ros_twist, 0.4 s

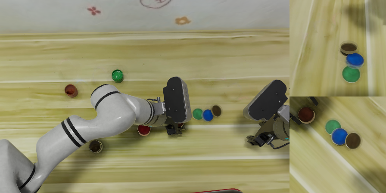R 215 -273 81, 7 6 -100, 64 -77 0, 46. L 277 -77 39, 0 -50 -87, -100 0 -1, 45. Camera 157 32 863, 23 -3 -97, -11 -99 0

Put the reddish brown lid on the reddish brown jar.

right_twist: {linear: {x: 0.000, y: 0.000, z: 0.000}, angular: {x: 0.00, y: 0.00, z: 0.00}}
right_gripper: {position: 0.046}
left_twist: {linear: {x: -0.001, y: 0.001, z: -0.027}, angular: {x: 0.00, y: 0.00, z: 0.00}}
left_gripper: {position: 0.046}
